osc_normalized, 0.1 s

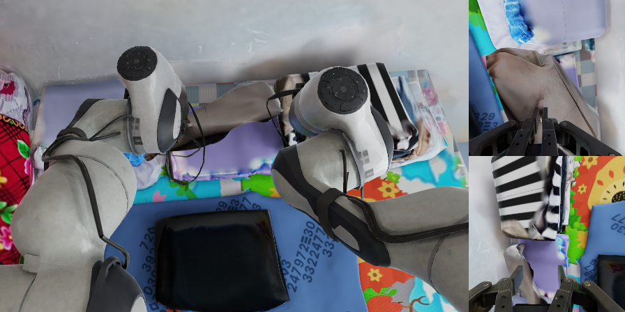R 662 -78 302, 44 2 -90, -90 -4 -44, 55. L 742 174 208, 31 -13 -94, 94 -14 33, 9. Camera 120 83 1106, 51 -2 -86, -5 -100 0

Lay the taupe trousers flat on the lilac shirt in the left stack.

[0.000, 0.000, 0.000, 0.000, 0.000, 0.000, -0.24, -0.056, 0.007, -0.055, 0.000, 0.001, -0.008, 0.99]
